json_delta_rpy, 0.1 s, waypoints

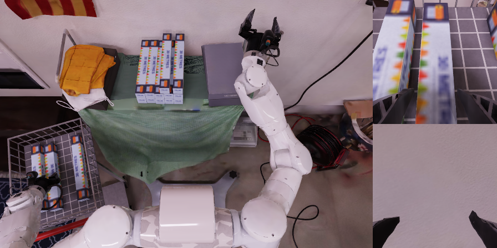R 690 -270 379, 95 -25 16, -20 -94 -29, 88. L 208 633 -84, 60 17 -79, 29 -96 1, 57. Camera 18 1 1024, 38 0 -93, 0 -100 0

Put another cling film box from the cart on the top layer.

{"left": {"position": {"x": -0.6, "y": 1.3, "z": -5.5}, "rotation": {"roll": 0.5, "pitch": 0.1, "yaw": 0.4}}}
